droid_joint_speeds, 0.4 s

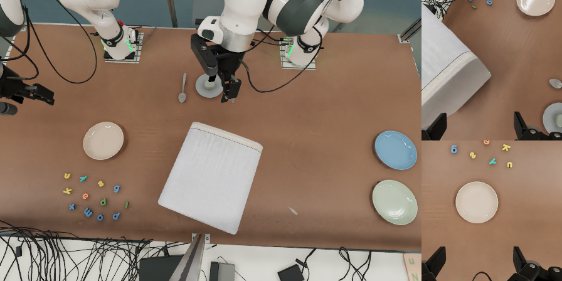R joints 2 5 0 -87 -5 88 3, 566 -520 432, -9 -9 -99, 1 -100 8, 89. L joints -30 11 -15 -87 5 114 18, 510 46 437, 23 -19 -95, -88 -45 -12, 88. Camera 873 36 1030, -32 -1 -95, -4 100 0

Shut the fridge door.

done
